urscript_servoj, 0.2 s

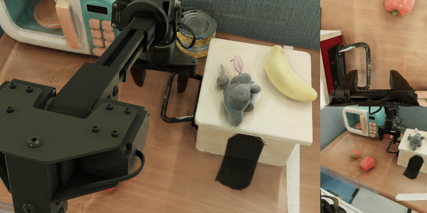R joints 1 22 1 3 64 -4, 373 13 73, 1 -1 -100, -9 100 -1, 55. Camera 16 -90 579, 52 15 -84, 28 -96 0
servoj([0.0233, 0.3888, 0.0090, 0.0540, 1.1093, -0.0763])
rq_move(6)

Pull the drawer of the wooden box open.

servoj([0.0295, 0.4009, 0.0283, 0.0630, 1.0740, -0.0733])
rq_move(0)
